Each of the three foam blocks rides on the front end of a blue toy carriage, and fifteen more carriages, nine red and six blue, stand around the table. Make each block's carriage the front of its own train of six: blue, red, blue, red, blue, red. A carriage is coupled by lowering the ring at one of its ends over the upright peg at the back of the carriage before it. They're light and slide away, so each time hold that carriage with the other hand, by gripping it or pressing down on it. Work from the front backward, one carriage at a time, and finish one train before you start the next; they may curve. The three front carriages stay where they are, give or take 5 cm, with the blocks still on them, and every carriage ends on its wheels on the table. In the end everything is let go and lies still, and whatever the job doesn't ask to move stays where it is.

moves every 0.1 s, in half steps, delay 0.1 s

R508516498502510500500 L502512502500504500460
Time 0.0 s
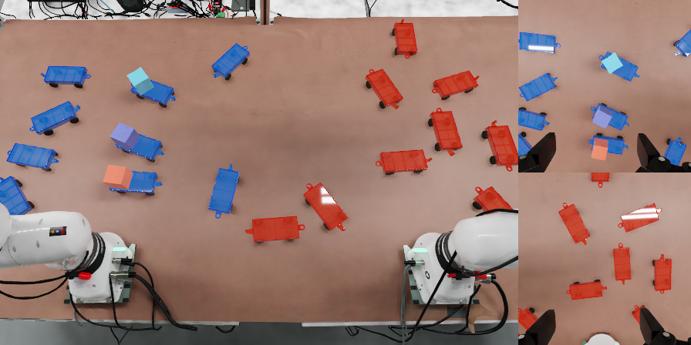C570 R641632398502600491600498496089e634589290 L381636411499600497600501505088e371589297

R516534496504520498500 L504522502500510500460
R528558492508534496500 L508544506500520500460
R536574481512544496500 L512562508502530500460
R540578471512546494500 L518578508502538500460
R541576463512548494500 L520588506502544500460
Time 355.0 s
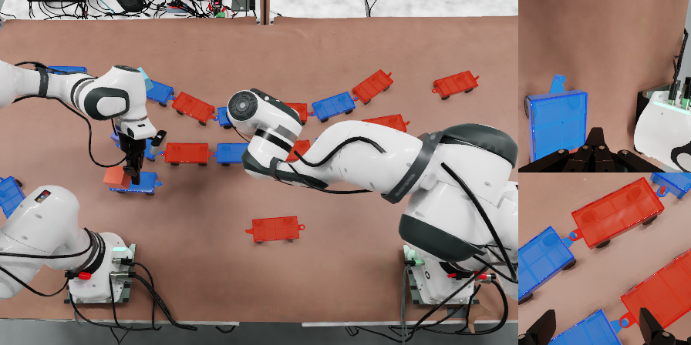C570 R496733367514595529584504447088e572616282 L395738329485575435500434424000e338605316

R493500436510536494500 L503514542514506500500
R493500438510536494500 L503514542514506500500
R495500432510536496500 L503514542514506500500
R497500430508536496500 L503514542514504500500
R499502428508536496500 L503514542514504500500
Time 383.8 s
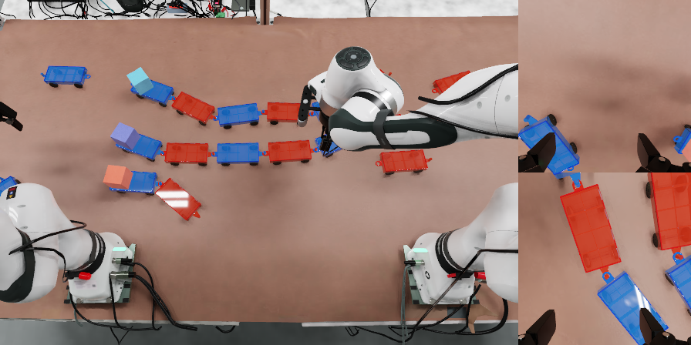C570 R547719358501600501522499598089e618590287 L301714361516597481596489526089e356589292

R512492484498494502500 L452496405496466506500
R508494492 L467496427498474504500
R504498498 L471498428498476502500
L471500426498474502500
L467502417498470502500
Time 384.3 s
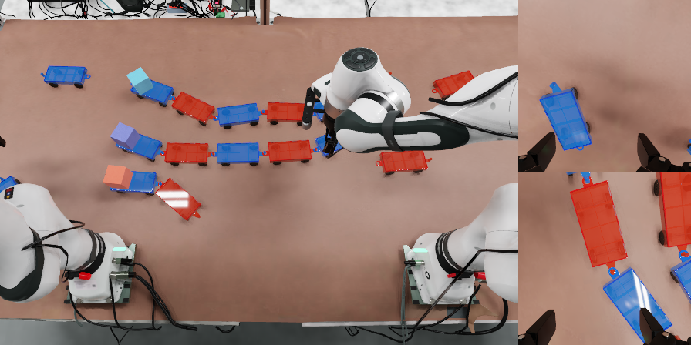C570 R549718356500600500520500598089e621589286 L292714346514597480591496542089e364588293

L473502430500474502500
L477522436500474502500e496498490
L481540440500474502500e474498484
L481556436498472500500
L489550450496480498500
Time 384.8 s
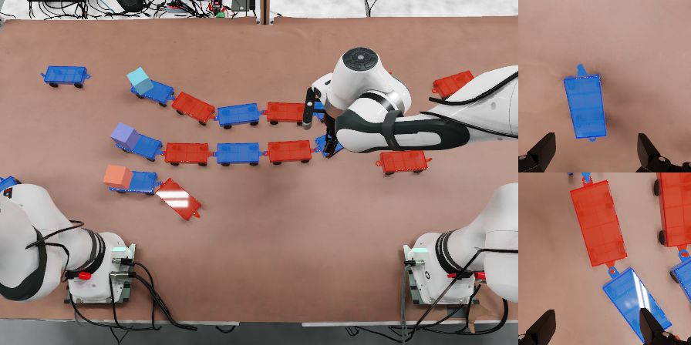C570 R549718356500600500519500598089e621589286 L285717333512598481583500556089e364588292

L495568468498486496500
L498584482500490494500
L498596486502490492500
L500588492504490490500
L502584498506492488500
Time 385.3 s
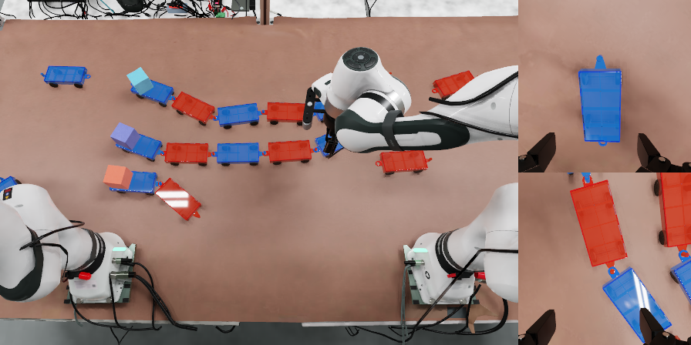C570 R549718356500600500519500598089e621589286 L283728327510597479580505560089e355589289

L502574502506494490500
L504566502504494490500
L506558502504496492500
L506548504502496492500
L506536504502496492500
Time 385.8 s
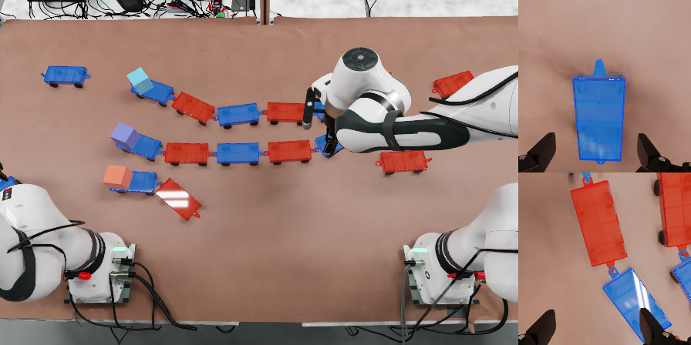C570 R549718356500600500519500598089e621589286 L283737327512597481579503561089e344591284

L506532506502496494500
L504530506500498494500
L502530504
L504534506500498494500
L504534506502496494500
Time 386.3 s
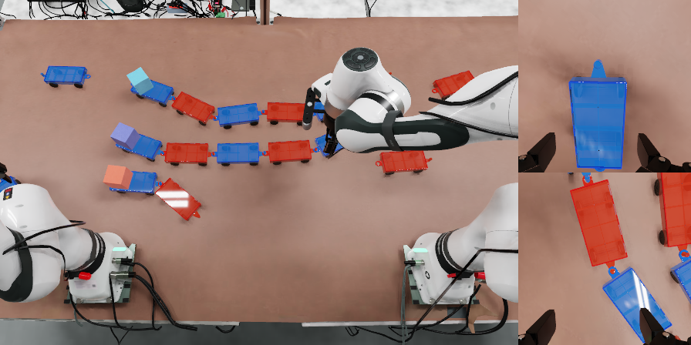C570 R549719356500600500519500598089e621589286 L283741327512597480579503561089e339592283

L504530506502496494500
L504524506502496492500
L502518506502498494500
L502516506500498494500
L500514504500498494500
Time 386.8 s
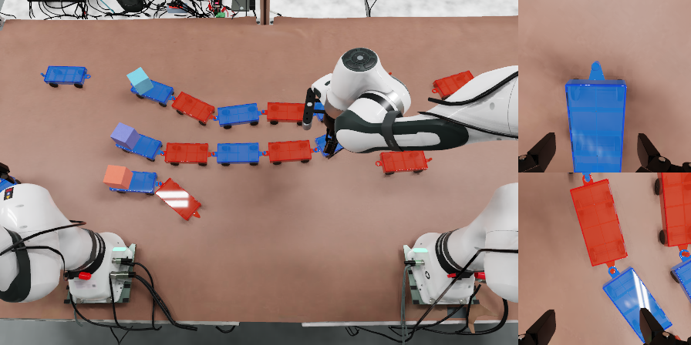C570 R549719356500600500519500598089e620589286 L283743327512597481579502561089e336594282

L502514504500498494500
L502514504500496494500
L502514504500496494500
L502514504500498494500
L502514504500498494500
L502514502500498494500
L502514502500498494500
L502514502500498494500
L500526498500498494500
L498538492500498494500
L500542494502498494500
L502542502502498494500
L502540506502498494500
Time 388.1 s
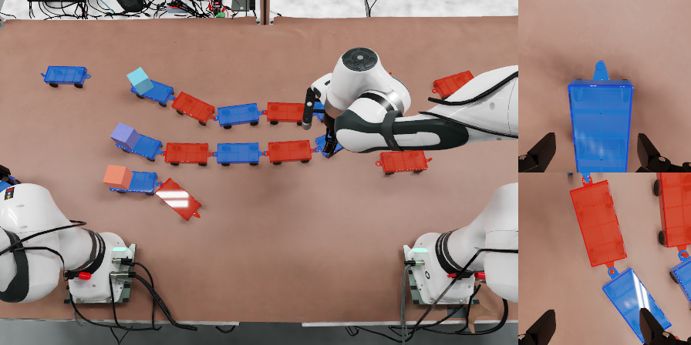C570 R549718357500600500519500598089e620589286 L283746325513597481579502561089e333595281

L502536508502498494500
L502538508
L502540506
L502544506
L502548506
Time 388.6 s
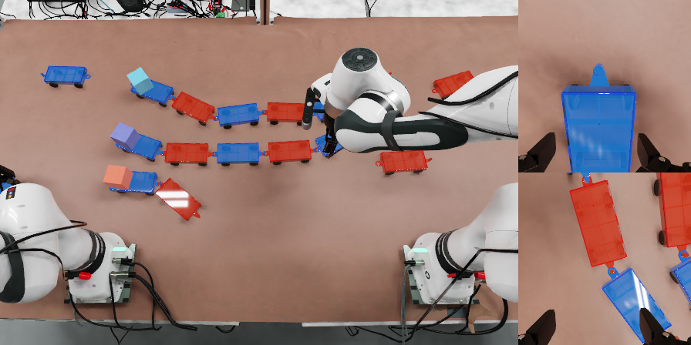C570 R549719357500600500519500598089e620589286 L283751325513597481579501561089e328598280

L502542508
L502536508
L502526506
L500518504
L500512504500498498460
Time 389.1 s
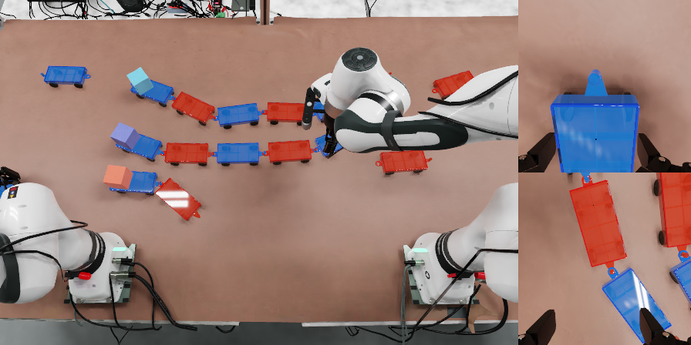C570 R549719357500600500519500598089e620589286 L283756326514597481579500561089e324601280

L500510502500498498460
L500508502498498498460
L500510502498498498460
L502510502498498498460
L502510502498498498460
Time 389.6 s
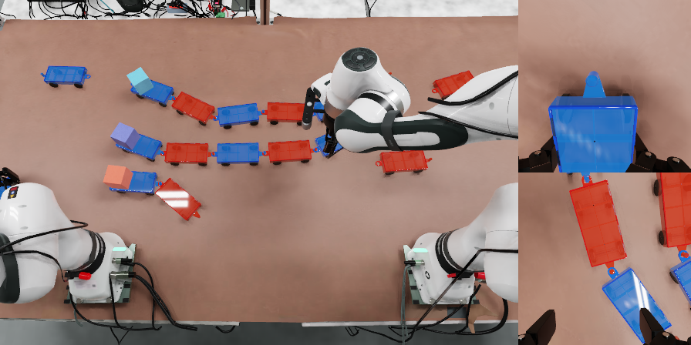C570 R549719357500600500519500598089e620589286 L283756326514597481579500561072e324601280

L502510500
L502510500
L502510500
L502510500
L502488500
L502468500
L504438502
L510408500
L526374508498506498490
L542352513496512500490
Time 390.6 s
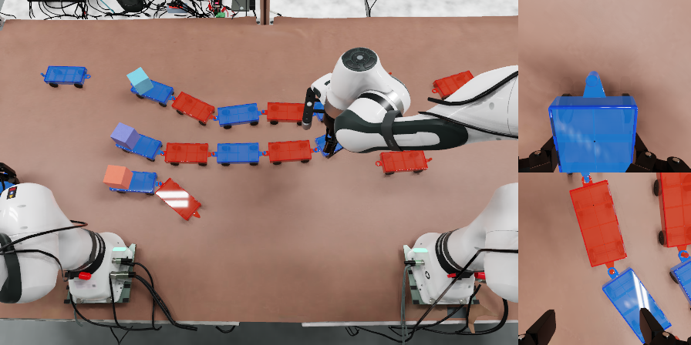C570 R549719357500600500519500598089e620589286 L282751330516597483578498562072e328599281

L570358527494520502490
L593374534490528504490
L578418513490522506490
L552454489490514504490
L526480474492506502490
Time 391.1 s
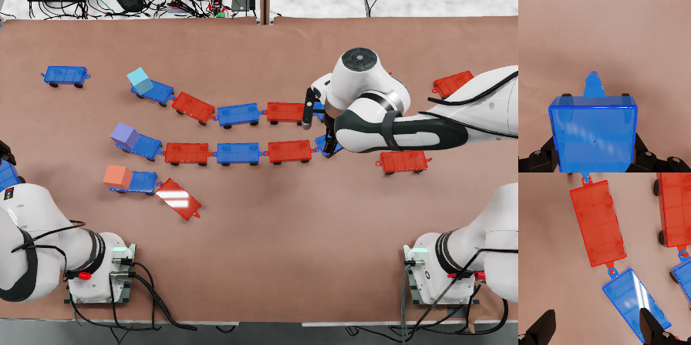C570 R549719357500600500519500598089e620589286 L293728341511598481585501552072e353589289

L516496472
L514502480500500492490
L514502484502500492490
L512500484502500492490
L512500486502500492490
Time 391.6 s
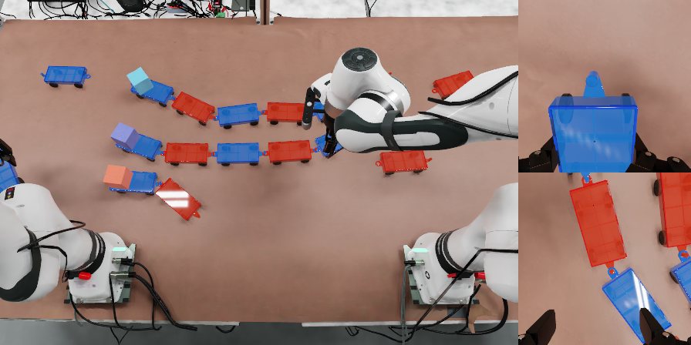C570 R549719357500600500519500598089e620589286 L294728339509597479586503552072e359588292

L512500486502500492490
L512500486502500492490
L512500486502500492490
L512500488502500492490
L512500488502500492490
L510498488
L510498490
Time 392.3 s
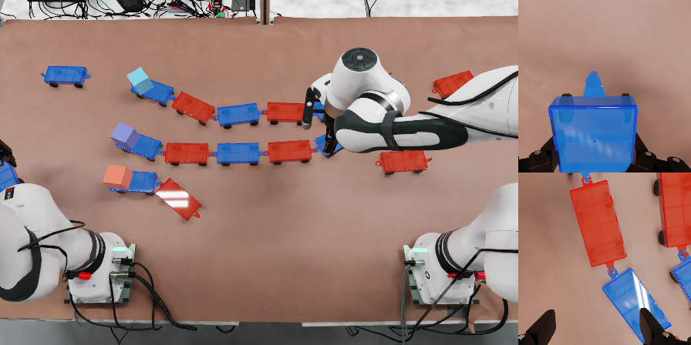C570 R549719357500600500519500598089e620589286 L294728338511597479586501552072e359588291

L510498492
L510498492
L510498492
L510498492
L510498492
L508498492
L504496492
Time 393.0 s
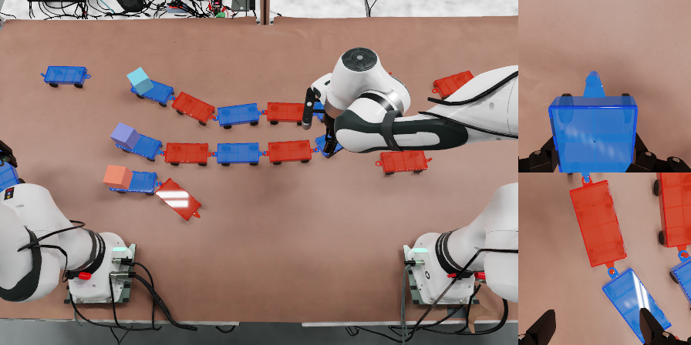C570 R549719357500600500519500598089e620589286 L295728338513597480586499552072e359588291

L502496494
L500496496
L500496496
L500496496
L500496496
L500496496
L500496496
L500496496
L500496496
hold
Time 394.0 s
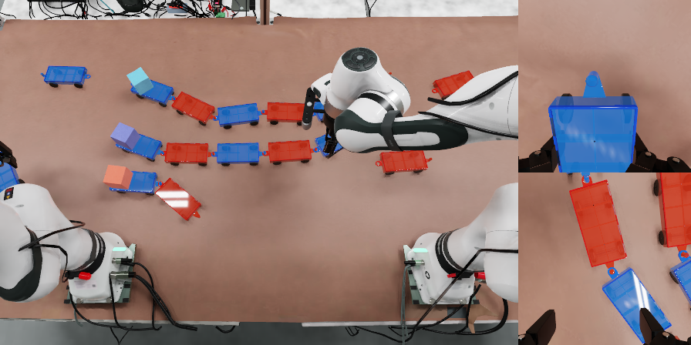C570 R549719357500600500519500598089e620589286 L295728337513597480586499552072e359588292

hold
hold
hold
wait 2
L522492522500506500490
L545484541500512500490
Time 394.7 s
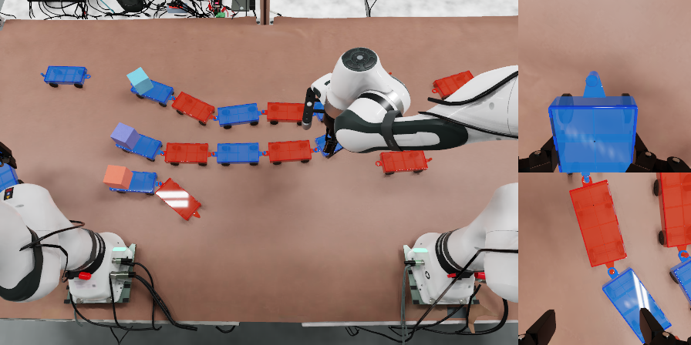C570 R549719357500600500519500598089e620589286 L295728337513597480586499551072e361588292

L561476555500518502490
L551474547498516504490
L551474545496518506490
L555478547498518506490
L563480555498520504490
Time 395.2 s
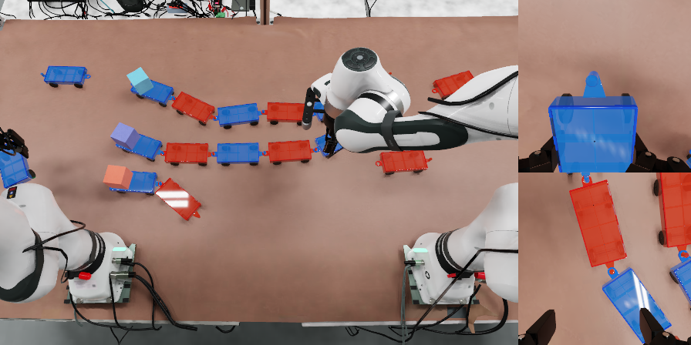C570 R549719357500600500519500598089e620589286 L305725346512597479590498543072e369588295

L551486543500516502490
L553488545500516502490
L557488551500518502490
L565488559500520500490
L553488551500516500490e502498494
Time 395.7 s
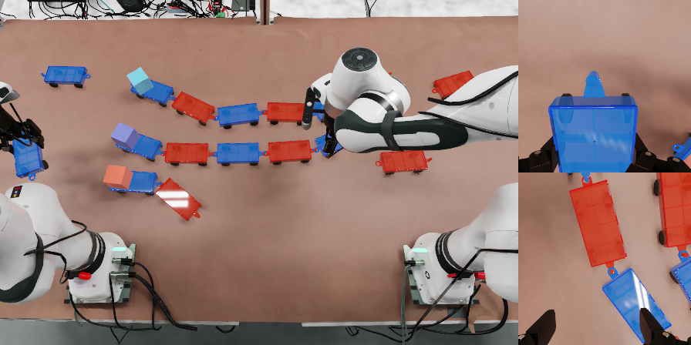C570 R549719357500600500519500598089e620589286 L318724356508597477595499531072e376589296

L555488555500516502490
L559488557500516502490
L569490565500518502490
L557492555500514500490
L559492557500514500490
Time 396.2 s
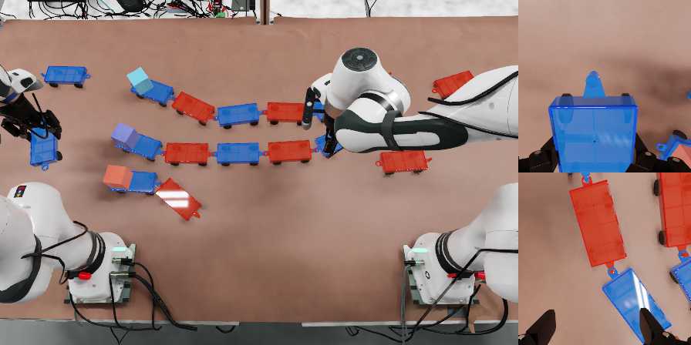C570 R549719357500600500519500598089e620589286 L328723363505597476598500519072e378589296

L563492559500516500490
L571494565500520498490
L559494557502516498490
L565494561502516496490
L567494561502518496490e392496498
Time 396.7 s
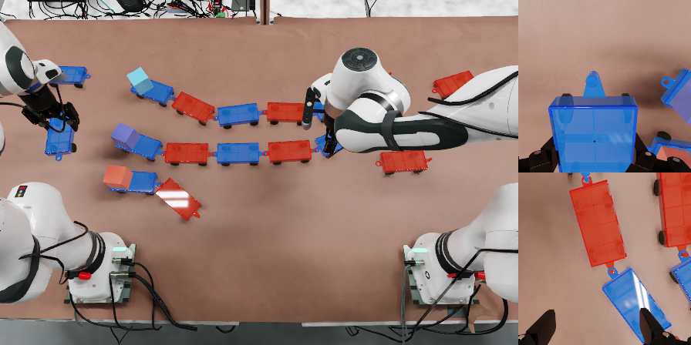C570 R549719357500600500519500598089e620589286 L341723372499597475600502505072e377589296

L579494567502520496490
L571496561504514492490
L575500557502516490490
L571502555502518492490e368516522
L579502559502520494490e371522532
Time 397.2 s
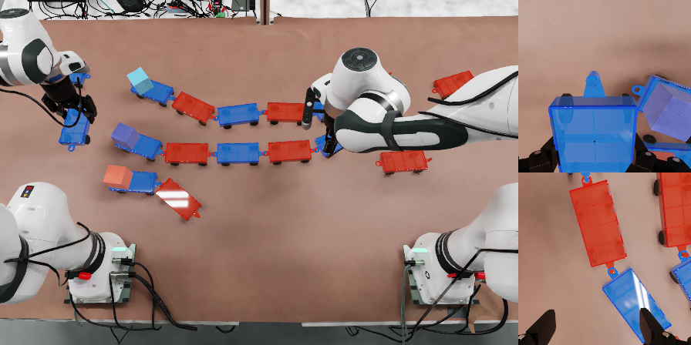C570 R549719357500600500519500598089e620589286 L353722379495597475600503491072e368589297

L571502553502514492490
L579502553502516492490
L581502551502520494490
L587502551502524496490
L571504545500518496490
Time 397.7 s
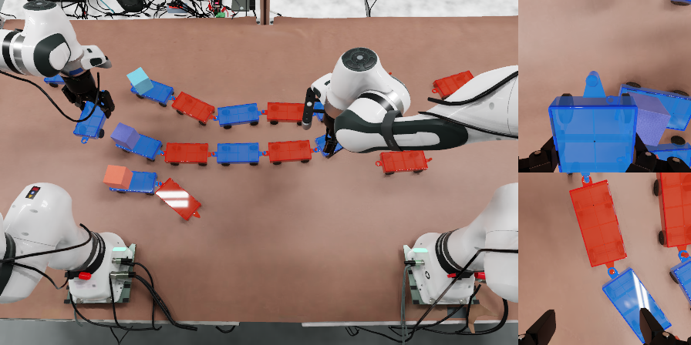C570 R549719357500600500519500598089e620589286 L368721385493597476597501476072e358591301

L573506541500518496490
L575508539500520496490
L585510539502524496490e463532557
L571512533502518498490e467530553
L574512527502520498490
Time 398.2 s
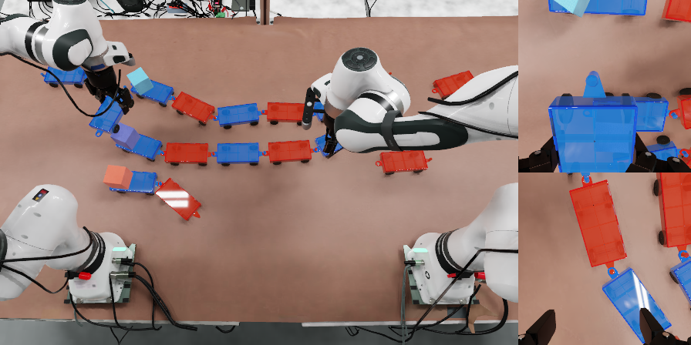C570 R549719357500600500519500598089e620589286 L383721388491597478592500461072e355593305

L576512523500522500490
L586512521500526500490
L572512521500520498490
L576514515500520498490
L576516509502522498490
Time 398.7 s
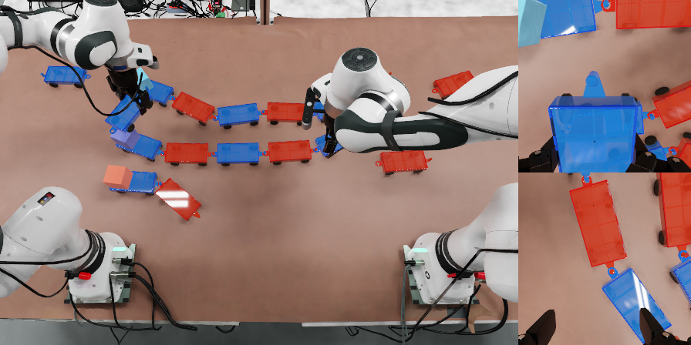C570 R549719357500600500519500598089e620589286 L395720388487597479585500447072e356595309

L586516503502526498490
L572516505502522498490
L576512499502522498490
L580510493500524498490
L588510484500528498490
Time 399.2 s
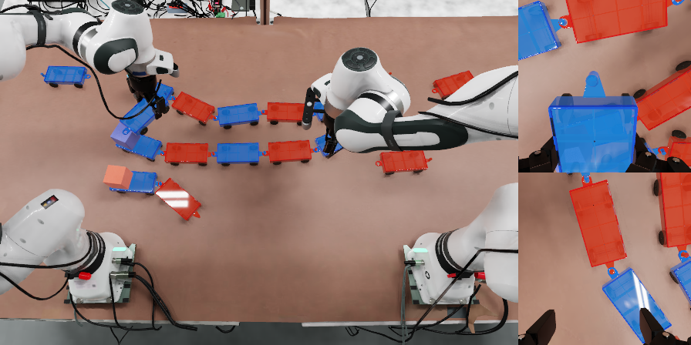C570 R549719357500600500519500598089e620589286 L410721384483597482575500434072e359596312

L574510491500524498490e503518534
L574510485502524496490e505516530
L572510479502526496490
L578510471502528498490
L564512477502524498490
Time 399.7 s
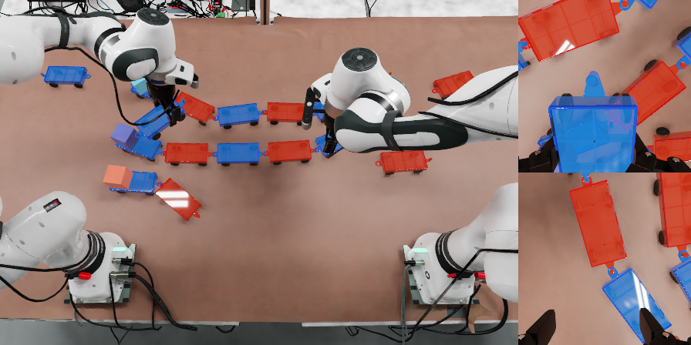C570 R549719357500600500519500598089e620589286 L423721377481597484563500423072e363596313

L566514471502524498490
L565512465502526498490
L573512457502528498490
L561512467502522498490
L563512463502522498490
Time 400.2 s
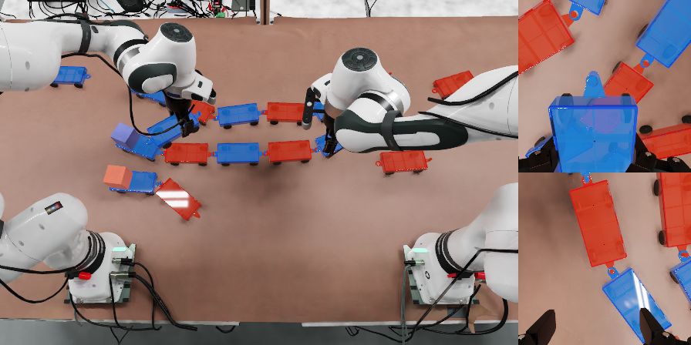C570 R549719357500600500519500598089e620589286 L433721369478597486552499415072e366595313

L563510461502522496490
L569510453504526496490e512508518
L559510463504522496490e508510518
L561510459504522496490
L563508457504522496490
